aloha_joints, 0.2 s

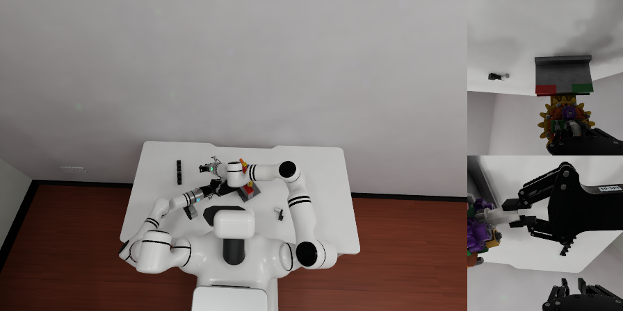R joints 98 98 19 69 63 -36 79, 442 161 228, 46 47 -75, -47 85 24, 22. L joints -5 -101 -66 -79 -117 38 96, 382 57 169, 52 -78 -33, 83 56 -1, 18. Camera -157 -18 1373, 50 3 -87, 4 -100 -2
[-0.087, -1.769, -1.147, -1.372, -2.044, 0.659, 1.669, 0.29, 1.713, 1.710, 0.336, 1.206, 1.100, -0.620, 1.373, 0.35]

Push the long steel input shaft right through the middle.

[-0.096, -1.774, -1.143, -1.370, -2.039, 0.650, 1.662, 0.00, 1.713, 1.710, 0.336, 1.206, 1.100, -0.620, 1.373, 0.36]
